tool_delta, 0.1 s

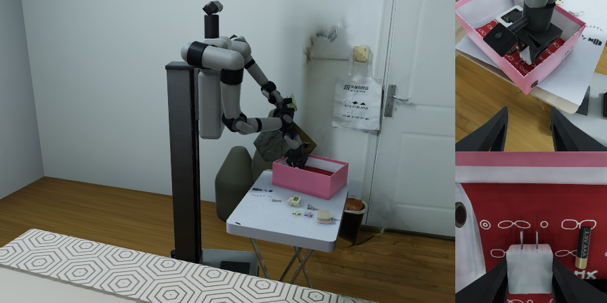R 328 792 1914, 12 97 19, 82 1 -57, 36. L 294 630 2091, 14 62 -77, -98 1 -17, 39. Base. Camera 837, 0 34 94, 100 0 0

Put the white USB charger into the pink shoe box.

R500500505500500500488 L500500500500500500501
